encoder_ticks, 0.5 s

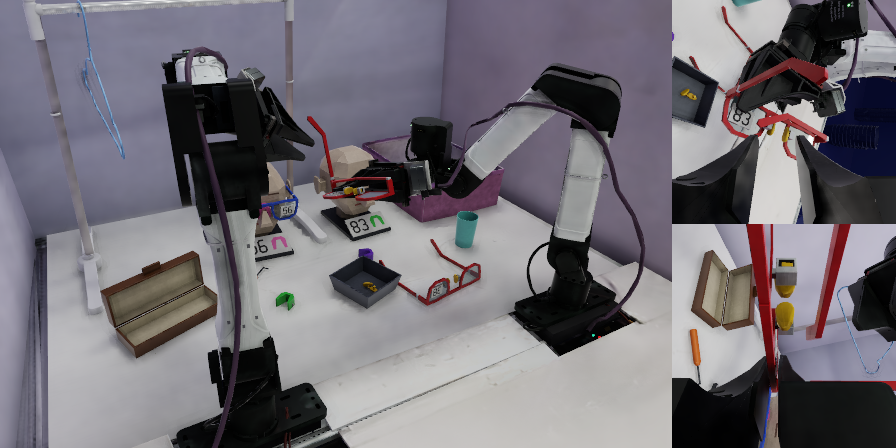R joints 35 94 38 54 -64 -72, 249 38 221, -17 99 0, 33 6 94, 4. L joints -9 91 90 -59 65 -7, 283 105 313, 5 -93 -36, -40 -35 85, 29. Camera -466 417 610, 78 -39 -49, -45 -89 1
2451,3112,2483,2664,1317,1233,4,1946,3084,3073,1373,2790,1969,29

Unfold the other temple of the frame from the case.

2451,3112,2483,2664,1317,1233,0,1954,3033,2907,1476,2806,1669,30
